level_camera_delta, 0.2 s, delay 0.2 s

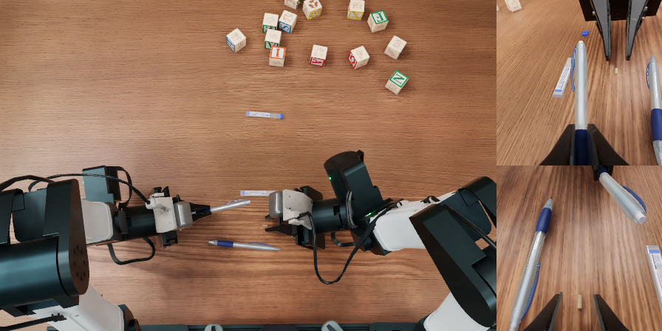R 48 875 179, -83 55 -1, 0 3 100, 21. L -76 860 198, 92 31 23, 20 13 -97, 11. Camera 898, 0 95 32, 100 0 0

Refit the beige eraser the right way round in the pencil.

R500500500500500500501 L503496486484496486499
